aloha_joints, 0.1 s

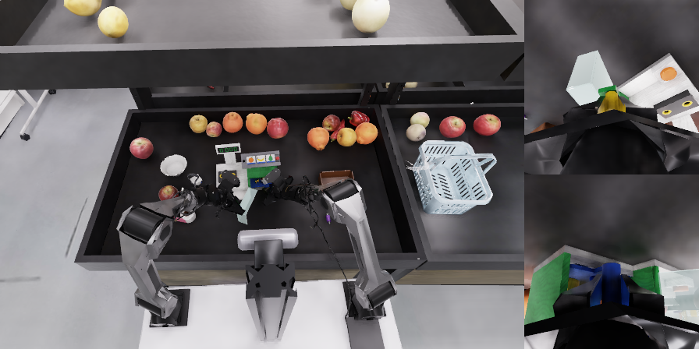R joints 25 135 -67 -42 -26 26, 440 -20 47, 52 55 -65, -71 70 2, 21. L joints -25 107 -53 -30 18 44, 345 101 123, 34 -32 -89, 66 75 -2, 16. Camera -160 -4 1084, 54 0 -84, -3 -100 -2
[-0.439, 1.874, -0.921, -0.531, 0.311, 0.763, 0.19, 0.439, 2.360, -1.173, -0.732, -0.453, 0.457, 0.25]

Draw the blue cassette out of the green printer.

[-0.443, 1.879, -0.924, -0.500, 0.317, 0.730, 0.15, 0.440, 2.360, -1.173, -0.731, -0.453, 0.455, 0.00]
